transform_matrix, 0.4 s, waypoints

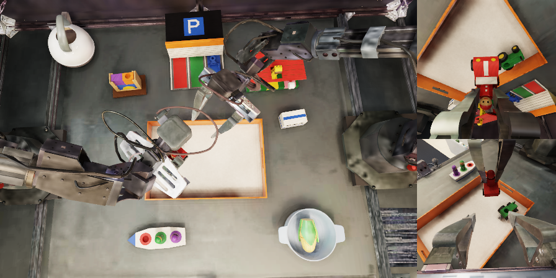R 57 -6 135, -59 63 -51, 71 70 4, 55. L -8 66 129, 35 -34 -87, 71 70 1, 17. Camera -108 -17 725, 22 1 -98, -4 -100 -2
right matrix: -0.379 0.711 -0.592 0.057 0.339 0.702 0.626 -0.006 0.861 0.036 -0.507 0.135; gripper: 0.055
left matrix: -0.610 0.713 0.347 -0.008 0.627 0.701 -0.339 0.066 -0.485 0.011 -0.874 0.129; gripper: 0.017

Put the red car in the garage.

right matrix: -0.363 0.713 -0.600 0.045 0.340 0.701 0.627 0.018 0.867 0.023 -0.497 0.143; gripper: 0.056
left matrix: -0.607 0.712 0.352 -0.014 0.623 0.702 -0.346 0.078 -0.493 0.009 -0.870 0.130; gripper: 0.003
